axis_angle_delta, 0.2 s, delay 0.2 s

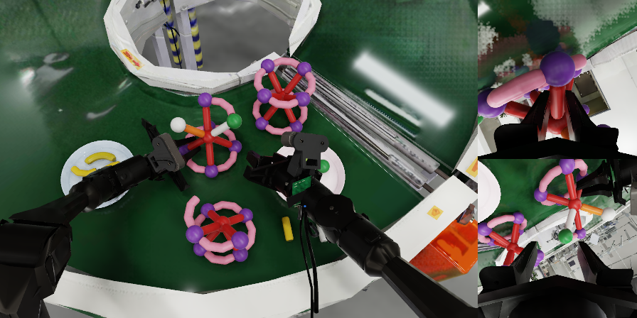R 384 -86 167, 76 40 -52, -12 86 49, 52. L 487 63 47, 59 -73 -35, 79 43 43, 17. Camera 52 -24 838, 44 -2 -90, -6 -100 -1

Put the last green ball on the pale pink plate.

right position: 5.1 4.0 5.7; rotation: 0.66 0.52 0.54 27.5; gripper: 5.3
left position: 0.0 0.0 0.0; gripper: 0.0
